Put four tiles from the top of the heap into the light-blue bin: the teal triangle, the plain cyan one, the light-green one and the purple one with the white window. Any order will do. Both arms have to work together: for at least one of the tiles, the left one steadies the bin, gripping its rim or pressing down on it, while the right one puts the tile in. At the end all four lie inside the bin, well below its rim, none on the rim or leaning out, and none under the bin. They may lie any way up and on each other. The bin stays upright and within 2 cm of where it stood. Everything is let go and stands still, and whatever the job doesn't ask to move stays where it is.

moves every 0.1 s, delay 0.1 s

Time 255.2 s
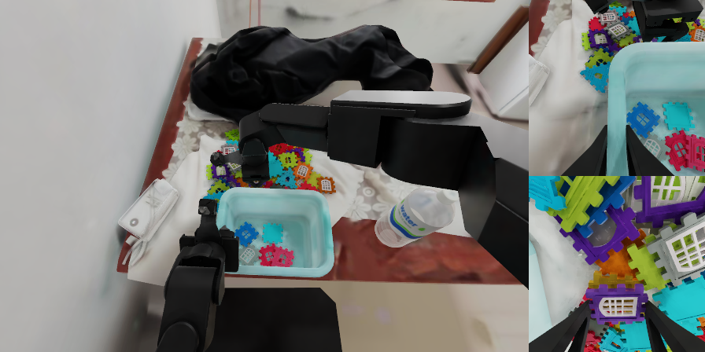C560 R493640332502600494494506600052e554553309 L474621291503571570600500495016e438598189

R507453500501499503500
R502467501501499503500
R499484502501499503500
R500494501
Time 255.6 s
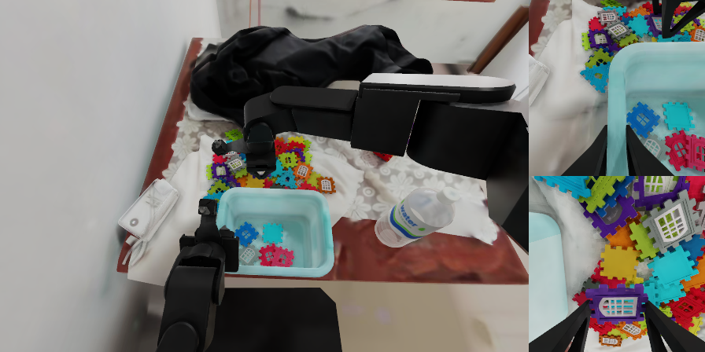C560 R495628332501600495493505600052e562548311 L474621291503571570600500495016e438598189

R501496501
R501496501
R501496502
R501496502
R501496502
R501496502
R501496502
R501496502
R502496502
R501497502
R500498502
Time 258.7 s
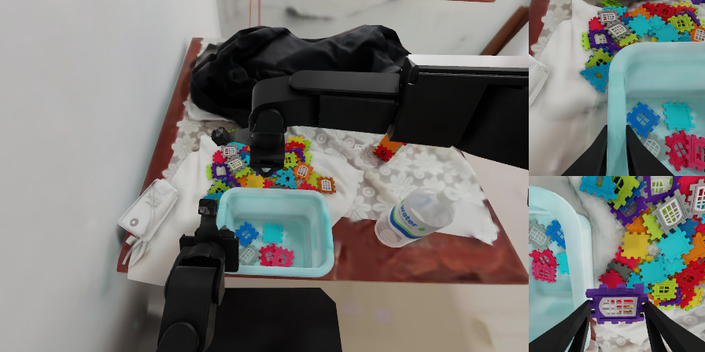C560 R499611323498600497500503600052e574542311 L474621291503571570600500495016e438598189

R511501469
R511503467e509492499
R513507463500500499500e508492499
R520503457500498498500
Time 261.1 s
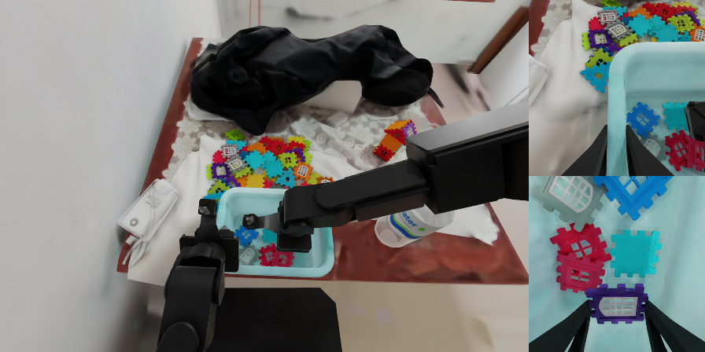C560 R513639290499600499505501600052e581554304 L474621291503571570600500495016e438598189

R499513494e501516492
R499513494
R501512497
R501508497
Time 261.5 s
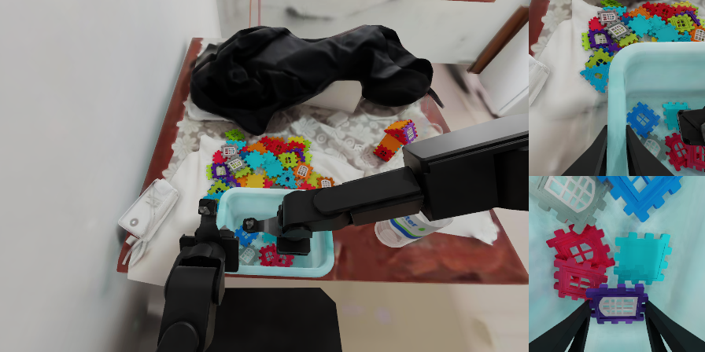C560 R513642290500600498505502600052e581557302 L474621291503571570600500495016e438598189

R500506495
R499505494
R499505494
R499505494
R499505494
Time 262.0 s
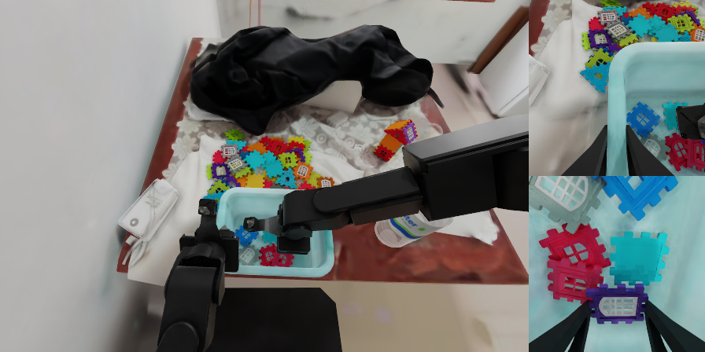C560 R513643290500600499505501600052e581558302 L474621291503571570600500495016e438598189

R499503495
R499502498
hold
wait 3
R499500499500500500514
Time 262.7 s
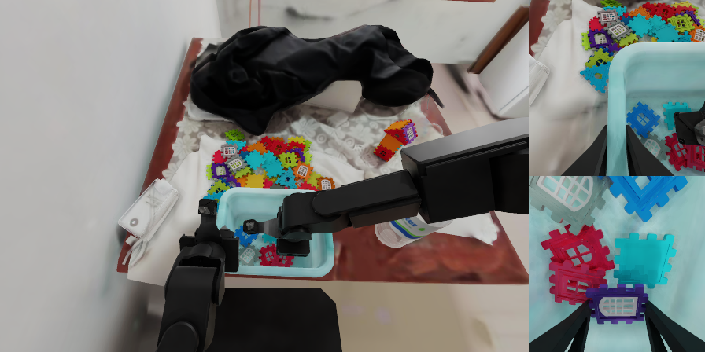C560 R513644289500600499505501600052e581559301 L474621291503571570600500495016e438598189

R500500499500500500514
R500500500500500500509
hold
hold
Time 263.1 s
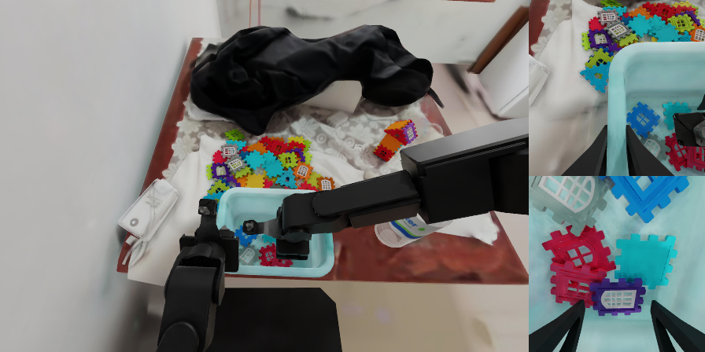C560 R513644289500600499505501600064e581559301 L474621291503571570600500495016e438598189

hold
R500486499
R500473500
R498454499
R499440505501499502500
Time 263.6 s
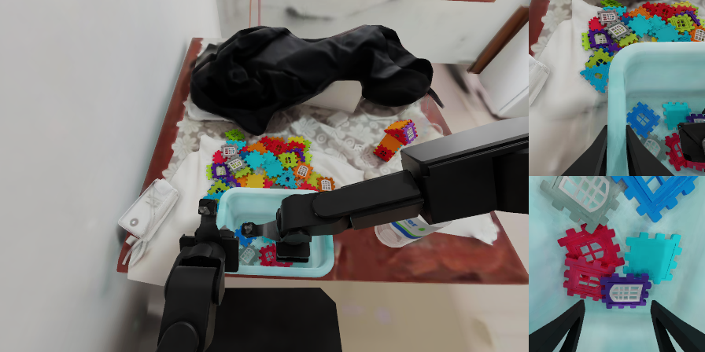C560 R512639287501600498504502600064e581557302 L474621291503571570600500495016e438598189

R500435509502497502500
R499435507501496502500
R497453518501496503500
R496470531502496503500e500459513
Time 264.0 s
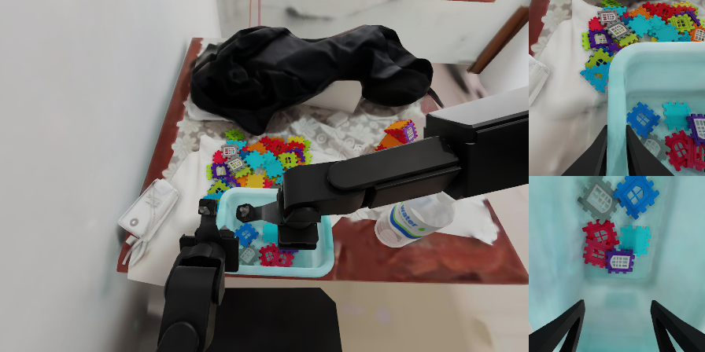C560 R511617289501600498499502600064e584545306 L474621291503571570600500495016e438598189

R499482539502499500500e495460513
R501488546504498497500
R496496542
R495499541501500499500
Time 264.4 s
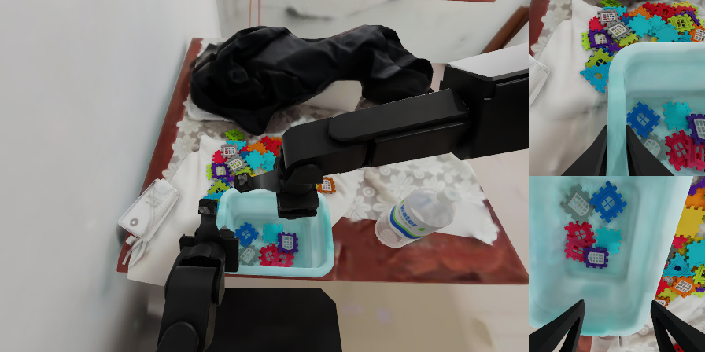C560 R510611302499600499494501600064e584533310 L474621291503571570600500495016e438598189

R498497532
R498495535502501500500
R495495536500498501500e488483506
R493494546502500500500e483483508
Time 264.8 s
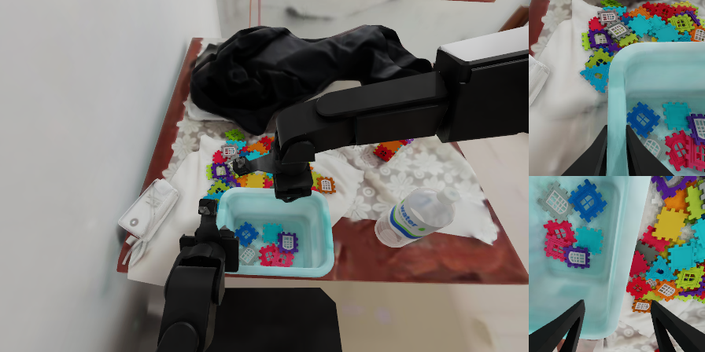C560 R509612312499600498490502599064e580530312 L474621291503571570600500495016e438598189

R498494537503501498500
R499497532
R496497533500499500500
R495495545502499500500
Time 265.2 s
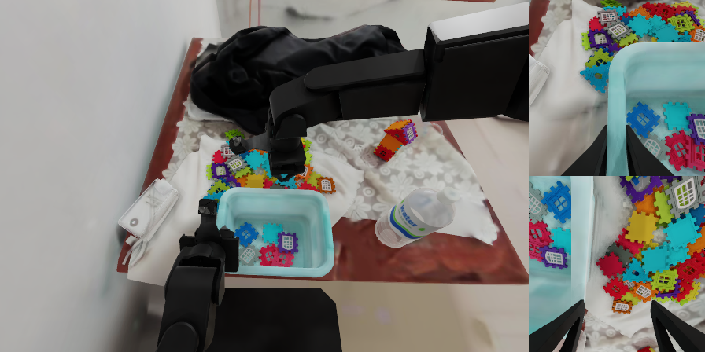C560 R507612324500600498487501599064e575527314 L474621291503571570600500495016e438598189

R498494536
R500505531502502499500
R498516528501498500500
R498518527
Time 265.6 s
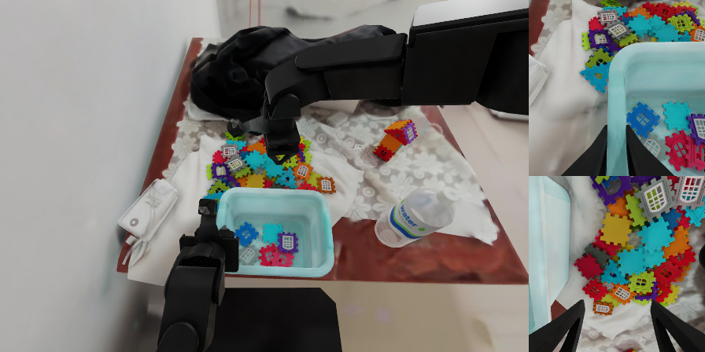C560 R504613336498600499484500599064e569526315 L474621291503571570600500495016e438598189

R503526514501501498500e488519499
R505531504
R501529497498500501500
R499520500
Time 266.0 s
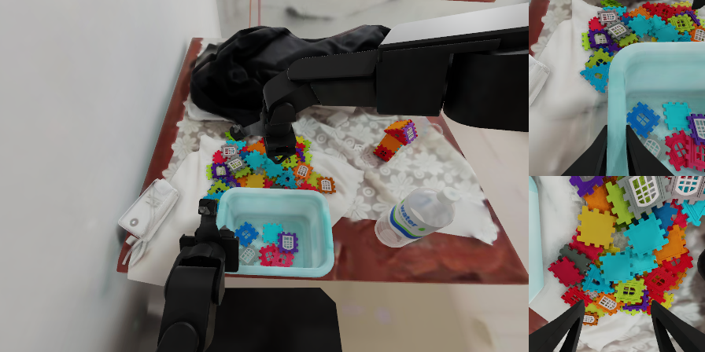C560 R505624341500600501483499598064e563532315 L474621291503571570600500495016e438598189

R501515504
R503516502
R503515499
R502509499
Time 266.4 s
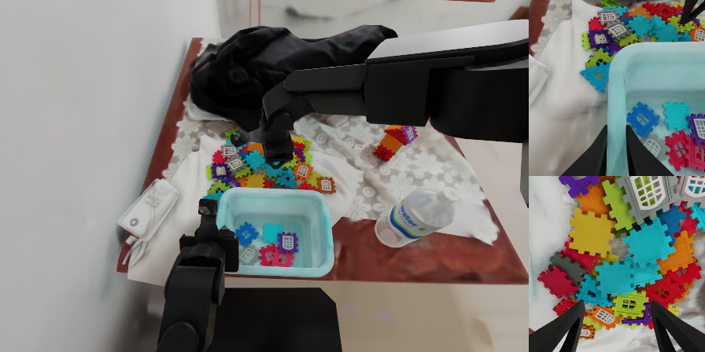C560 R504630342499600501482499598064e561536315 L474621291503571570600500495016e438598189

R502507500
R501507500
R501509499
R501509499
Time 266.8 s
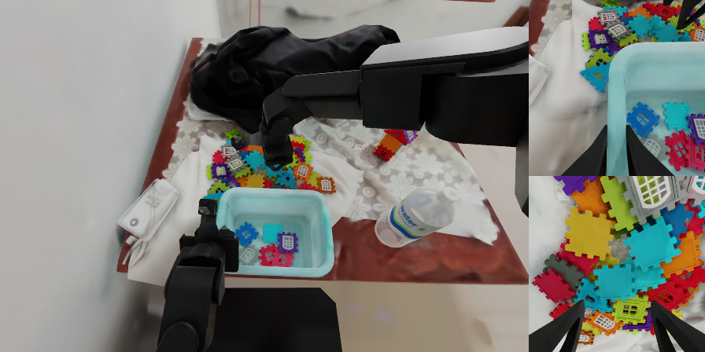C560 R504632342499600501482499598064e560538314 L474621291503571570600500495016e438598189

R502509500
R502505500
R502503499
hold
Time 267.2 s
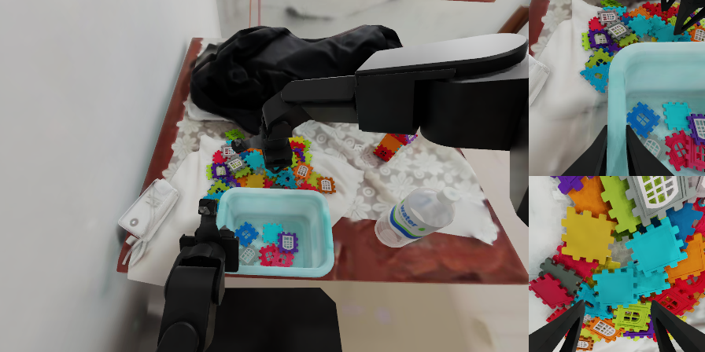C560 R504635342499600501483499598064e558539314 L474621291503571570600500495016e438598189

hold
hold
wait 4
R500504500499500500500
R500508499498500499500
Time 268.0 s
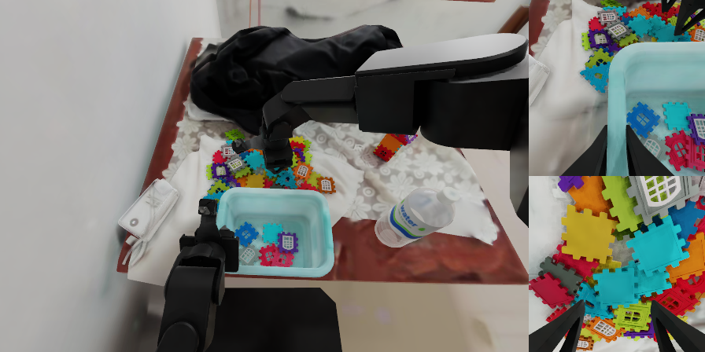C560 R504635341499600500482499598064e558539314 L474621291503571570600500495016e438598189

R500512500498500499500
R500512501498500499500
R501509502498501499500
R501507503
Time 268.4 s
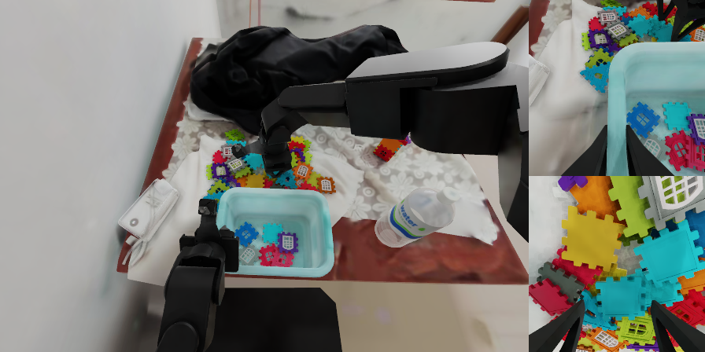C560 R504639340500600497481503598064e555542314 L474621291503571570600500495016e438598189

R501507503
R501507502
R500507501
R500506501
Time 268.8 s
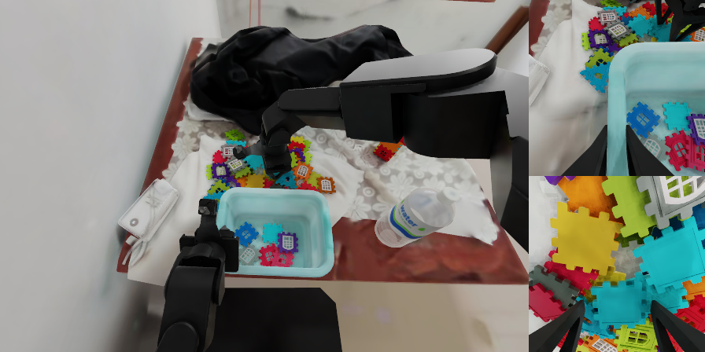C560 R504642341500600496482504598064e553543313 L474621291503571570600500495016e438598189

R500503501
hold
hold
hold
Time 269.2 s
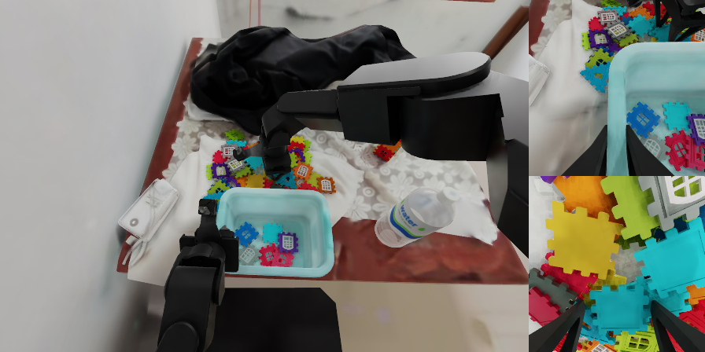C560 R504643341500600496482504598064e552544313 L474621291503571570600500495016e438598189

R500500501500500500495
R500500501500500500495
R500500501500500500492
R500500501500500500492
R500500501501500500492
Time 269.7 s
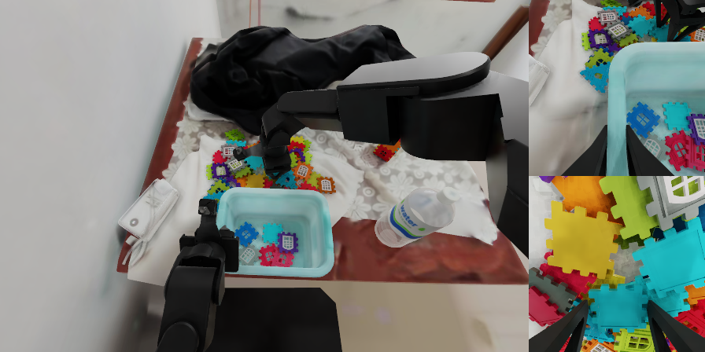C560 R504643341500600496482504598055e552544313 L474621291503571570600500495016e438598189

R500500500501500500492
R500500499500500500495
R500500498499500500495
R500500499499500500506
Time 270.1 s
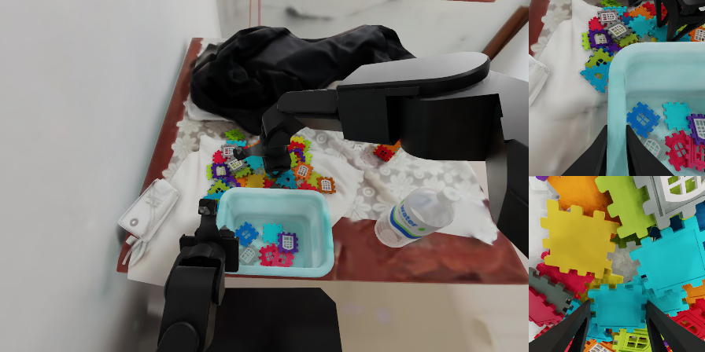C560 R504643341500600497482503598052e552544313 L474621291503571570600500495016e438598189

R499499499
hold
hold
R499493499
R499487499
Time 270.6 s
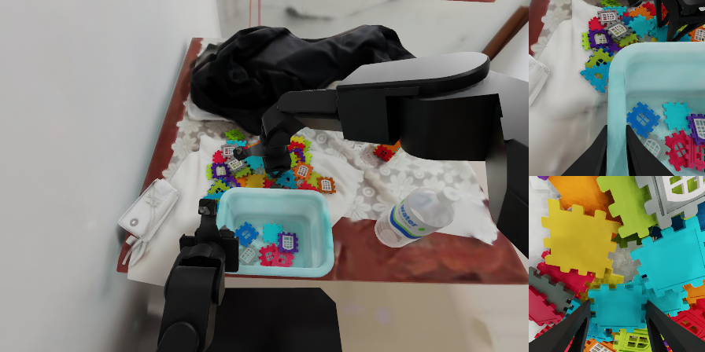C560 R505643341501600497482503598052e552544313 L474621291503571570600500495016e438598189

R497476498
R499468500
R501457502
R499453498
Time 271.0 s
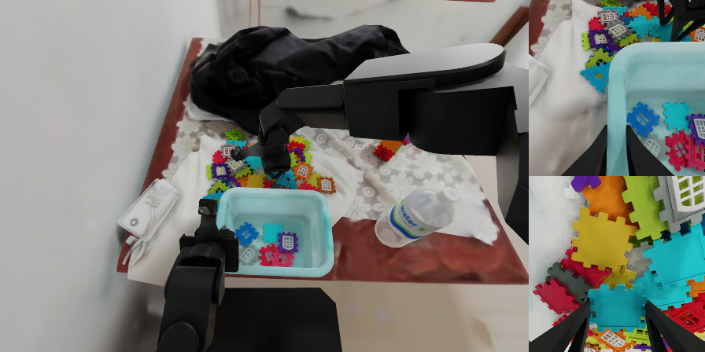C560 R504637338503600495481505598052e555541314 L474621291503571570600500495016e438598189

R497468496501499503500
R496484499501499503500e511495500
R499494501
R501495503
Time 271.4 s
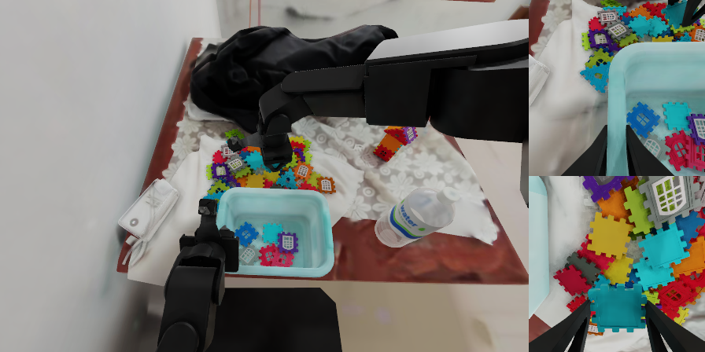C560 R503627337501600497481503598052e561536315 L474621291503571570600500495016e438598189

R503498501
R503498501
R501499501
hold
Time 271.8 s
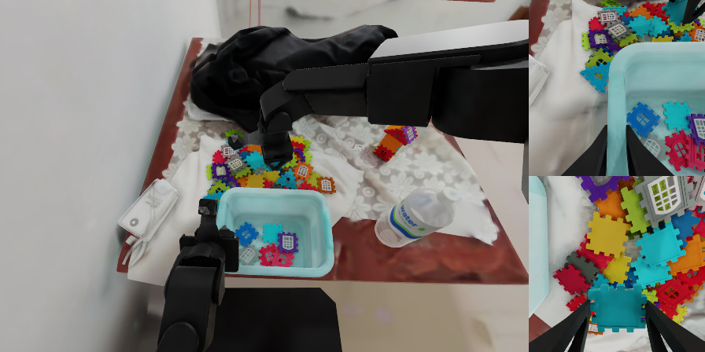C560 R504627338501600497482503598052e562536315 L474621291503571570600500495016e438598189

hold
R500484496
R500470492500503500500
R500460476500504502500
R501452469502504503500
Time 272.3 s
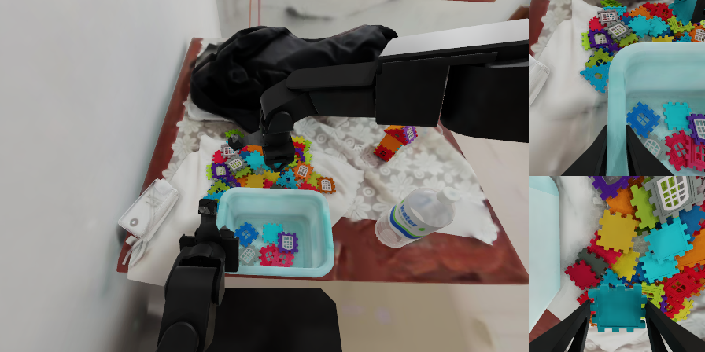C560 R505622334503600496486504599052e566534314 L474621291503571570600500495016e438598189

R502466459500502503500
R502482457
R502491457499500502500
R503494471
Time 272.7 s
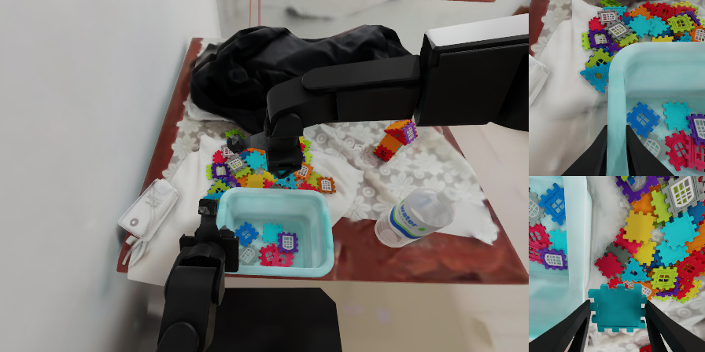C560 R507611322501600499492501600052e577531313 L474621291503571570600500495016e438598189

R505498468498500501500
R506499467500502500500
R507499458499501501500e510501496
R504500467e504496499
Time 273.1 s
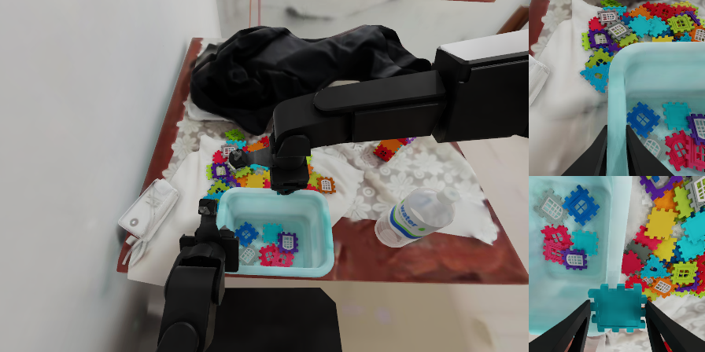C560 R508610311500600499496501600052e581532311 L474621291503571570600500495016e438598189

R507499468499499499500
R508498469500502500500
R509499460500501501500
R507502467e500501500
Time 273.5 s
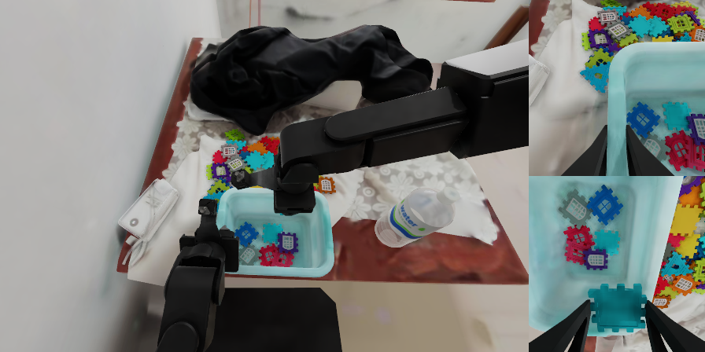C560 R510610299499600500500500600052e583533310 L474621291503571570600500495016e438598189

R505515474497500500500e494505501
R505526486499502498500
R504532488500503499500
R502539489
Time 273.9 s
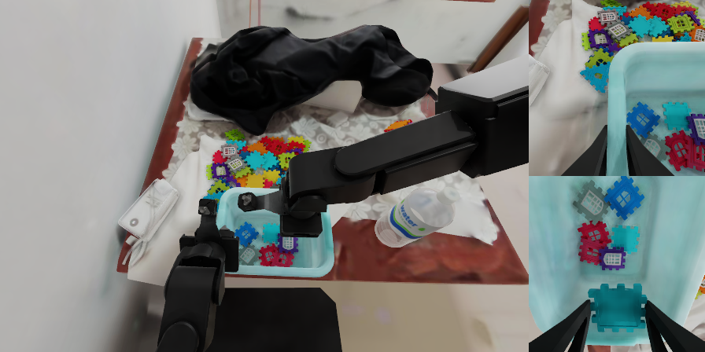C560 R512616291499600500503500600052e583538309 L474621291503571570600500495016e438598189

R501540494
R500536502e496527492
R501531502e499526490
R500526500
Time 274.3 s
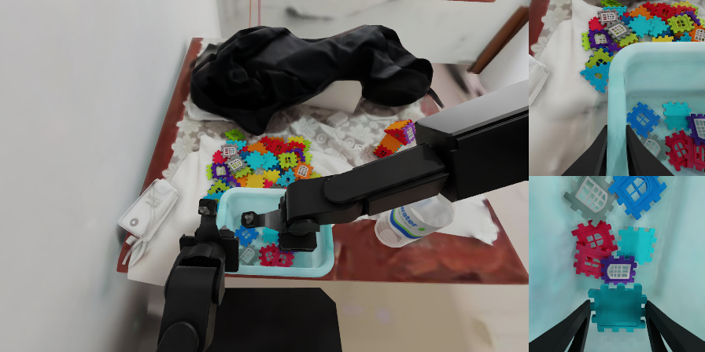C560 R513631288499600499502501600052e581547307 L474621291503571570600500495016e438598189

R500519505
R500515506
R499511502e500512494
R499510500e501513493
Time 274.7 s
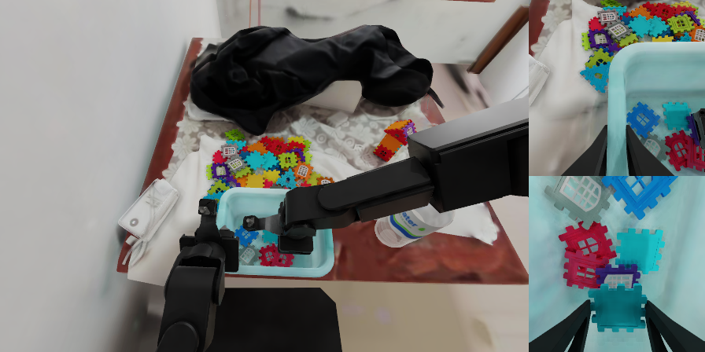C560 R513638289499600499504501600052e581553304 L474621291503571570600500495016e438598189

R498509500
R500508504
R500507505
R500508503
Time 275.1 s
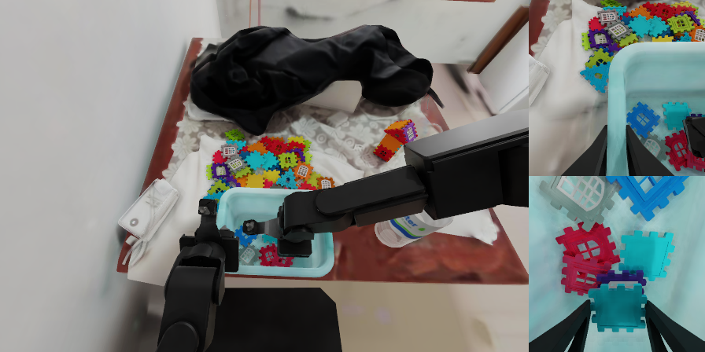C560 R513641288499600498504502600052e581556303 L474621291503571570600500495016e438598189

R499508501
R499506501e500508496
R498503500e500506497
R498501500
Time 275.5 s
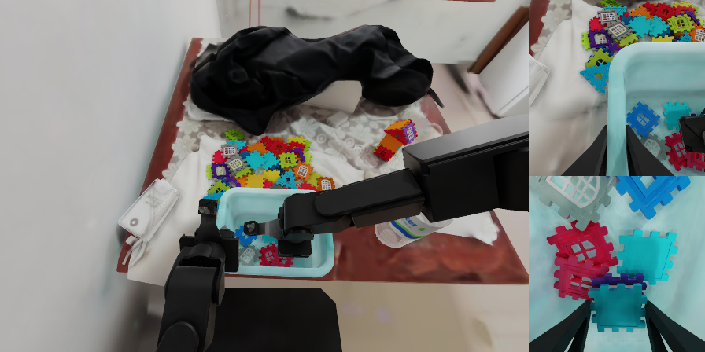C560 R513643288500600499503501600052e581558302 L474621291503571570600500495016e438598189

R500500503
R500500503
R499500503
R499499503
R500500503
R499500503
R500500503
R500500503
R500500503
R500500503
R500499503501501500519
R500500503501501499519
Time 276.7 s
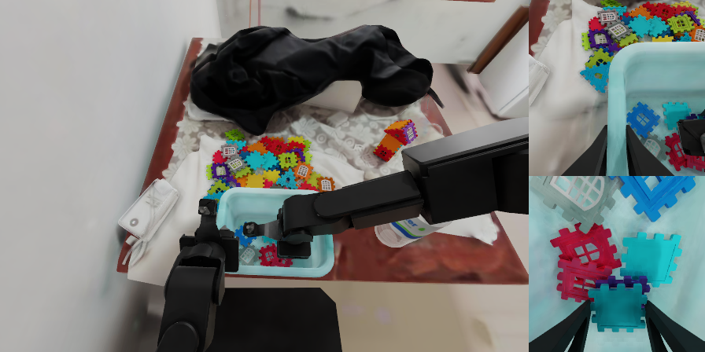C560 R513643288499600498503502600055e581558301 L474621291503571570600500495016e438598189

R499499502500501500512
R498499502
R499500502
hold
